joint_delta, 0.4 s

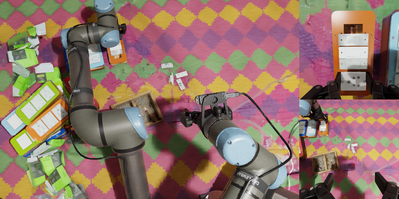R joints -43 -55 -109 -85 71 43, 379 -152 432, 49 0 -87, 0 -100 0, 87. L joints -89 -151 -39 -78 89 -183, 864 109 51, 0 0 -100, -6 100 0, 54. Camera 228 41 1315, 23 -4 -97, -16 -99 0

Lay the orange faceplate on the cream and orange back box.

L500500500499500500512
